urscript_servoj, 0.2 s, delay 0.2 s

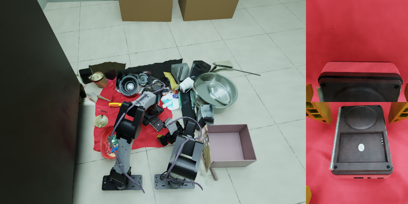R joints -21 83 18 5 -47 -50, 269 -102 37, 59 56 -58, 68 -73 -1, 94. L joints -24 121 87 -58 0 -66, 354 -23 27, -3 2 -100, 68 -73 -4, 88. Camera -152 -36 997, 54 0 -84, -2 -100 -2
servoj([-0.3665, 1.4434, 0.3150, 0.0858, -0.8180, -0.8783]) # right
rq_move(0) # right
servoj([-0.4113, 2.1154, 1.5160, -1.0054, 0.0020, -1.1586]) # left
rq_move(17) # left

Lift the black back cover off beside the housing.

servoj([-0.3967, 2.1279, 1.5616, -1.0319, 0.0061, -1.1436]) # left
